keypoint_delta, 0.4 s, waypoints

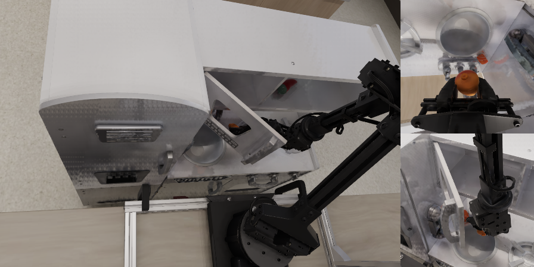R 280 563 297, -36 82 44, -91 -21 -36, 30. Camera 729, 27 86 42, 95 -30 0

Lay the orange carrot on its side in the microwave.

R485432505477474522531490542
